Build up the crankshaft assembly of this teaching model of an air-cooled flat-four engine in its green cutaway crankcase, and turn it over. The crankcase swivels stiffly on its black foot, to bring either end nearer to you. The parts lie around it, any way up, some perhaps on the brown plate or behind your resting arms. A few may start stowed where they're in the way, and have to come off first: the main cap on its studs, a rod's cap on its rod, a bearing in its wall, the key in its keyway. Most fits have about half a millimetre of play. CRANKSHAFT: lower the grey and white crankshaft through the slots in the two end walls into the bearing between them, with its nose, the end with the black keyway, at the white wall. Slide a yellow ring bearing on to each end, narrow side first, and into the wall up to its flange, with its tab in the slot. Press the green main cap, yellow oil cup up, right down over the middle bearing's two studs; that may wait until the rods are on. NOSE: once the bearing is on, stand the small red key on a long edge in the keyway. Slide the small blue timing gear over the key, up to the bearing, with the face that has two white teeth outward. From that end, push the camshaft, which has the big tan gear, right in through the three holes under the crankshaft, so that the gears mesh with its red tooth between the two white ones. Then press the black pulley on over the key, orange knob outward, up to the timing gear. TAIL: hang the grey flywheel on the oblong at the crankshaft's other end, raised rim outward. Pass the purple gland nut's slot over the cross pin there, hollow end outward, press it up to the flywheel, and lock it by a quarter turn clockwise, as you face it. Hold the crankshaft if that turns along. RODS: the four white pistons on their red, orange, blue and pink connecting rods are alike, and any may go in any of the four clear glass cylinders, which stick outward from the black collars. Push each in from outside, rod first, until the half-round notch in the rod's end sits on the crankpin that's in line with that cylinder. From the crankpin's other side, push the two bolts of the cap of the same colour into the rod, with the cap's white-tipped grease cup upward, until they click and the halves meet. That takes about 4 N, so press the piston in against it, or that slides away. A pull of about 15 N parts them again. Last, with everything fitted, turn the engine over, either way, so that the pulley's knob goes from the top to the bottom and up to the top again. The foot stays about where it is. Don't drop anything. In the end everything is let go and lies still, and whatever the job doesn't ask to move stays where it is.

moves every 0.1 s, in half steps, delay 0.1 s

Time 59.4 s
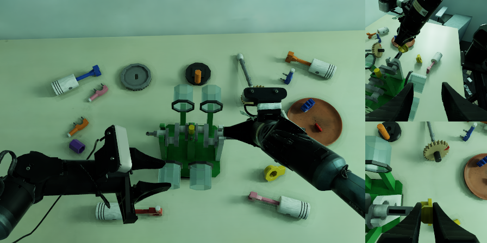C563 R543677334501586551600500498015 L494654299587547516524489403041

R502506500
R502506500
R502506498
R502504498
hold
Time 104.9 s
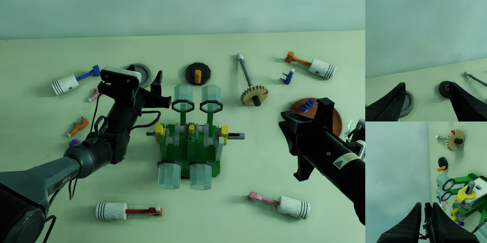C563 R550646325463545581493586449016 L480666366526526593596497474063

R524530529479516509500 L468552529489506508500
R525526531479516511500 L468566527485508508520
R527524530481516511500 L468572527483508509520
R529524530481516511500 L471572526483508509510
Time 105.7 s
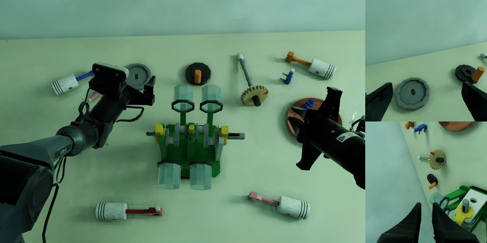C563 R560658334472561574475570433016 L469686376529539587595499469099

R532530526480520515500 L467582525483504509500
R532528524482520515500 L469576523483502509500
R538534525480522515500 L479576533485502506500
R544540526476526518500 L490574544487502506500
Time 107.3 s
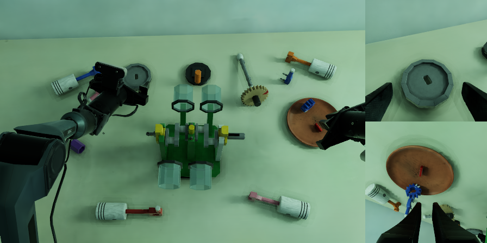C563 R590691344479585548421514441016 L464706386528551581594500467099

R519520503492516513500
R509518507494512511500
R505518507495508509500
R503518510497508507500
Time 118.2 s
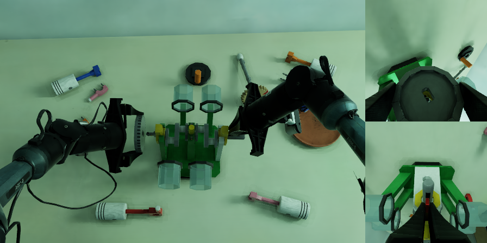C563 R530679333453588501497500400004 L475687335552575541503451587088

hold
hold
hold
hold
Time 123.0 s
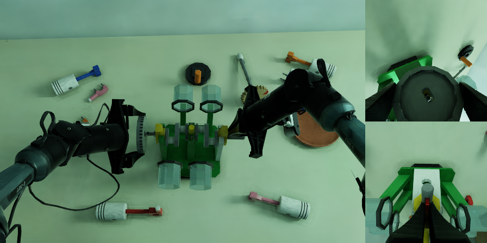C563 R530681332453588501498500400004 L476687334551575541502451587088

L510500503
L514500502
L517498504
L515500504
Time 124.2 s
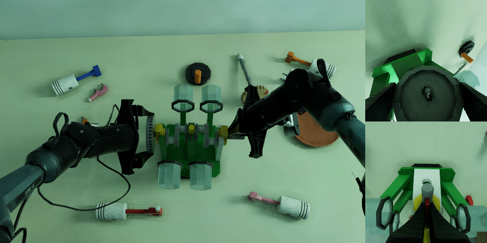C563 R530681333453588501498500400004 L482686334551575542501450587088

L518502501
L514500502
L508502503
L508502503
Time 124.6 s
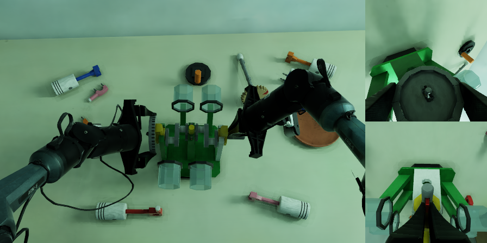C563 R530681333453588501498500400004 L483686334551575543500450587088

L508502503
L508502503
L506500501
L504500501
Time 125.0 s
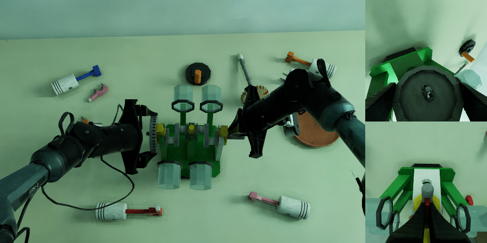C563 R530681332453588501498500400004 L484687334551575542501450587088

hold
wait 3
R500496500
R500492500
R498492500502500502514 L502500502500500500514
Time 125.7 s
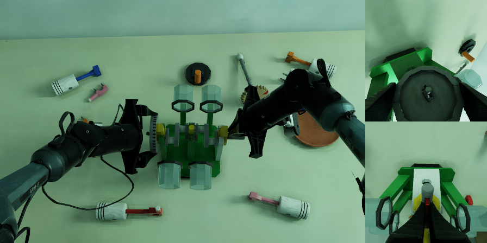C563 R530681332453588501498500400004 L484687335551575542502450587088

R498492502502500502509 L502500502500500500509
R500494502502500502505 L502500502500500500507
R499490504 L497502496
R499490504 L495504497
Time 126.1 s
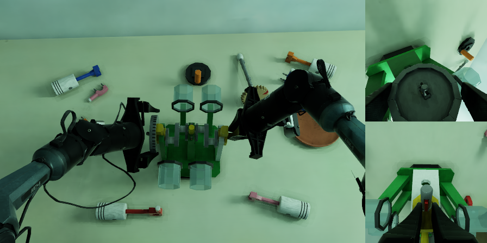C563 R530682332453588500498499400013 L485686335551575543502449586096

R499490504 L495504497
R508478503 L488494490
R519466503500500500500 L482482484
R531450508500504500500 L473470478
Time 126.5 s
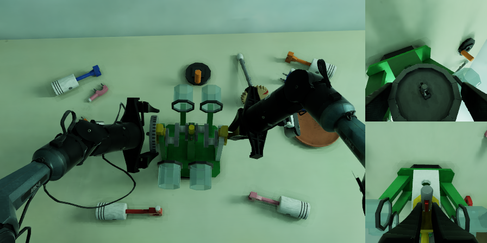C563 R530681332453588500498499400013 L484686335551575542502450586096

R542438510502506500500 L467460470
R553458529502518502500 L465458467503498495500
R561484544502528502500 L467458464507496493500
R555500547502530502500 L473466470509496493500
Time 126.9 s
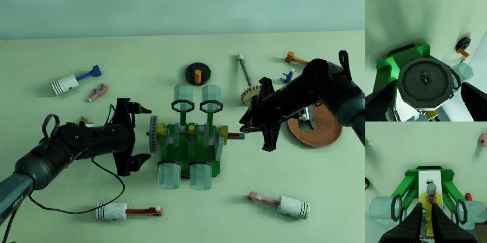C563 R537676335453588503492499400013 L480679331551574544501449586096

R556510549502534502500 L485478480507496493500
R560518552502536502500 L492488489
R557520546500534502500 L495494495
R561522544501534504500 L496494499
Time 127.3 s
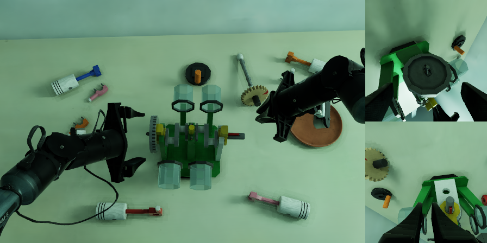C563 R547678342454588512475500403013 L478676328553571546499446584096

R563524543501536504500 L496496499
R560522540501534504500 L496496499
R564524539501536504519 L496496499
R568524537501536504519
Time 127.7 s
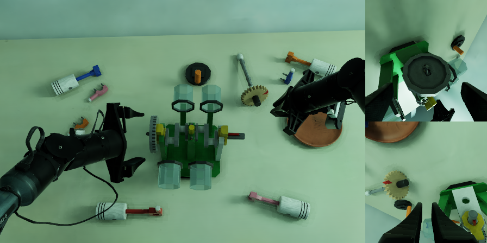C563 R558682349456588520458500409018 L478676328553571547498446584096

R566524535501534504509
R569524532500534502521
R571526530500536502520
R570526526500536502509
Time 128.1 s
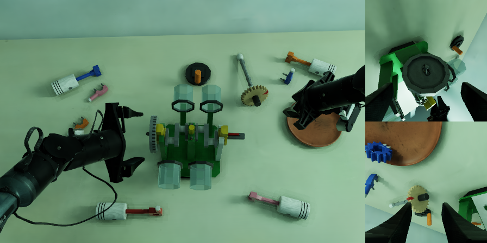C563 R569686354460587528442500418047 L477676328553571547498445584096

R572528524501536504500
R568526521501534504500
R561524517500530502500
R551520515500524502500
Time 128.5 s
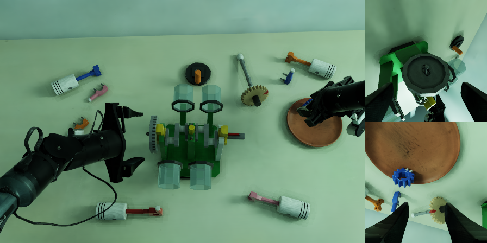C563 R581691357466587535429500430051 L477676328553571547498445584096

R537520515500520502500
R524522515502516502500
R516520514502512502500
R512516512500510502500
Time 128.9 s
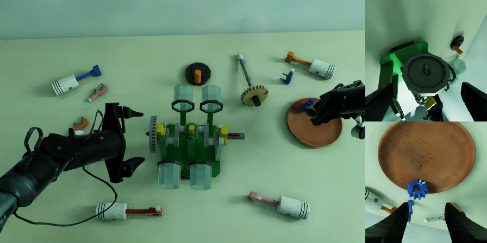C563 R587695358470587538422500437051 L477676328553571547498445584096

R512514510500508502500
R512512510500508502500
R512510512502508502500
R512508512502508502500
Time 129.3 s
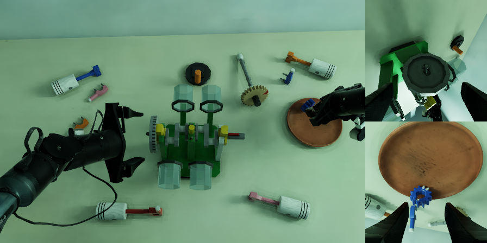C563 R588699359471588538420499440051 L477676328553571547498445584096

R510504511502508502500
R505500509
R503498508
R503496506
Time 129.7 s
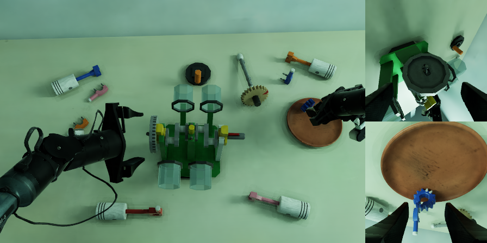C563 R589700360471588539419500441051 L477676328553571547498445584096

R501496506
R503496506
R503496506
R503498504
R501496504
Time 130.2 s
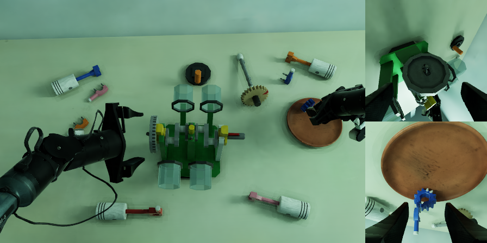C563 R590700360471587539418499442051 L477676328553571547498445584096

R501496504
hold
hold
hold
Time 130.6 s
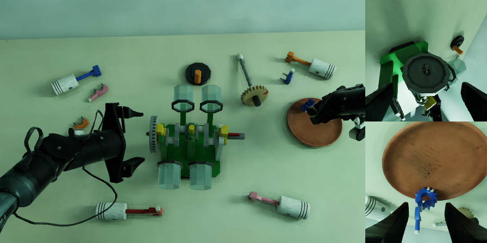C563 R590700361471587540418499443051 L477676328553571547498445584096

hold
R495514509502498498500
R490524516
R488530518501496496500
R486526516
R486522514
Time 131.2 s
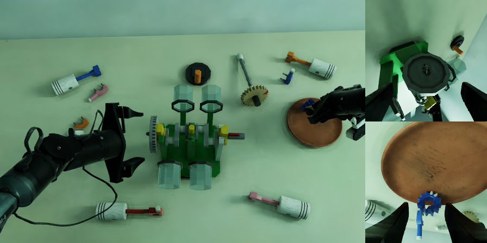C563 R590703363473587540417500444051 L477676328553571547498445584096

R488518512
R489516510
R491512507
R491510507
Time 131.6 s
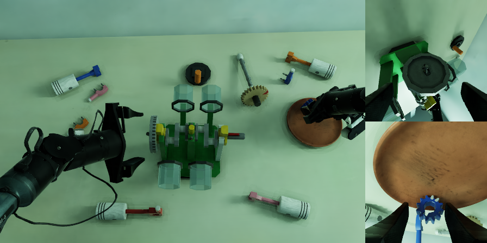C563 R589706364473587540418501443051 L477676328553571547498445584096

R489512508
R491510505
R492506503
R492502503
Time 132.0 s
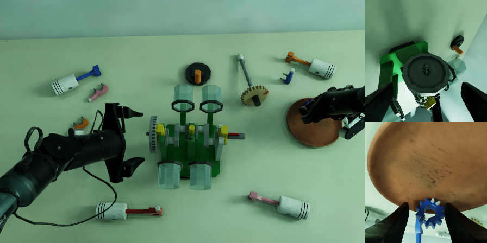C563 R588708365473587540418501443051 L477676328553571547498445584096

R494500503
R494500501
R494500501500496500485
R496502501500498500485
R498502498500500500492
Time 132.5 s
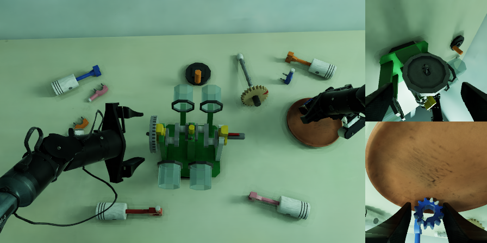C563 R588708366473587540418501442042 L477676328553571547498445584096

hold
hold
hold
R500502498498500500461
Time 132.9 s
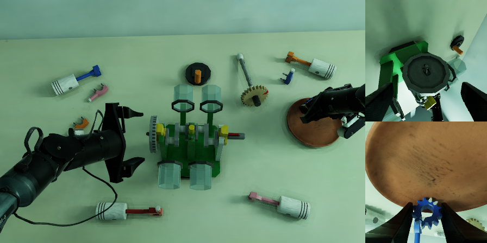C563 R587708366473587541419502442039 L477676328553571547498445584096

hold
hold
hold
hold
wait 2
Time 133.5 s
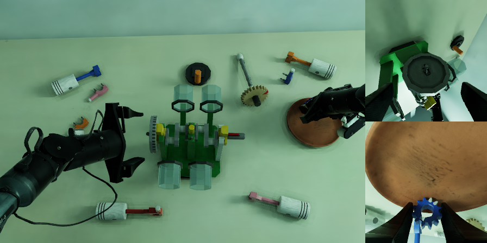C563 R587708366473587541418501442039 L477676328553571547498445584096

hold
hold
R496474499502496500490
R490448497502494500490
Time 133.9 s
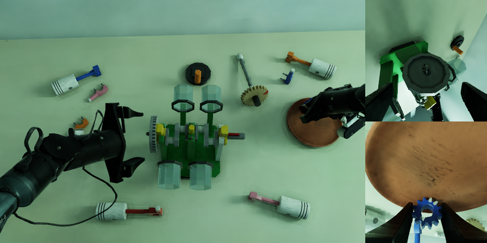C563 R587708366473587540418501442039 L477676328553571547498445584096

R465430485510482497490
R444420478516470496490
R429430468521460493490
R422446461521458493490
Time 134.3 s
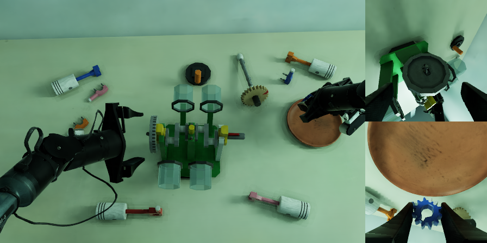C563 R582699364471586541425506434039 L477676328553571547498445584096

R445464472516470496490
R449466471516472496490
R444464466520468495490
R439462456523462493490
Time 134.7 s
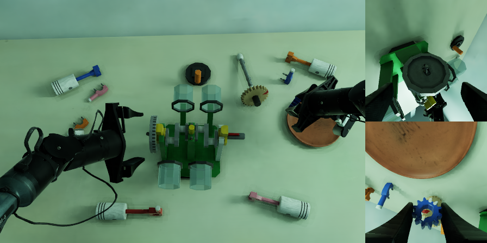C563 R572694358465584541440514421039 L477676328553571547498445584096

R433462455527460490490
R437466453529460490490
R440468450529462490490
R444470447529462490490
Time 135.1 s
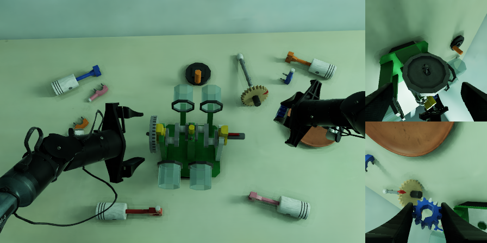C563 R561690349459581542461526412039 L477676328553571547498445584096

R446472447529462488490
R450476449529466488490
R457480454527470488490
R466484460523476491490
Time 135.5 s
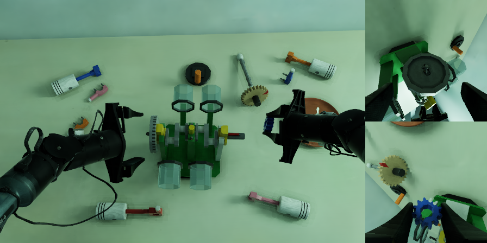C563 R552687340454577544482540410039 L477676328553571547498445584096

R470490472517482493490
R473492482514488496490
R478494487510492497490
R482494490508496499490
